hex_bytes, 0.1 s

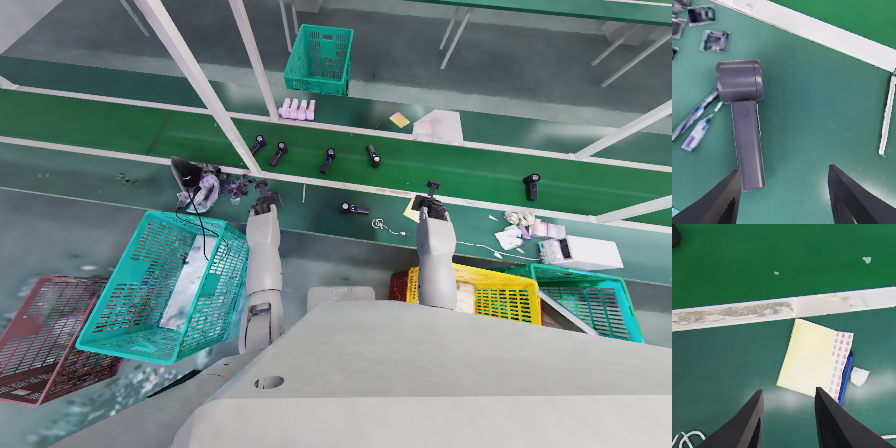R 403 782 390, 20 76 62, 96 -3 -28, 30. L -305 838 421, -15 77 62, 96 -3 26, 52. Base. Camera 998, 1 94 33, 100 -1 0

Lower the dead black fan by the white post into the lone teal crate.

7BB89881B7BD7B483FA9F7A97E685382477D7B0699800800800
